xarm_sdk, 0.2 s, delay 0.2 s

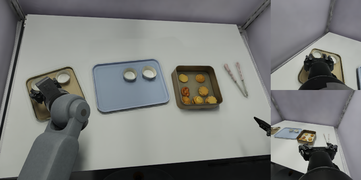R 305 -349 171, 80 19 -58, 25 -97 3, 102. L 491 442 27, 60 50 -63, 65 -76 0, 58. Camera 151 206 718, 41 -17 -90, -8 -99 15
right.set_servo_cartesian([305.1, -349.0, 170.8, 177.4, -54.8, 16.7])
right.set_gripper_position(850)
left.set_servo_cartesian([491.1, 442.3, 27.5, 179.8, -51.2, 40.5])
left.set_gripper_position(484)

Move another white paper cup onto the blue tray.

left.set_servo_cartesian([490.7, 442.2, 47.3, 179.8, -51.2, 40.5])
left.set_gripper_position(462)
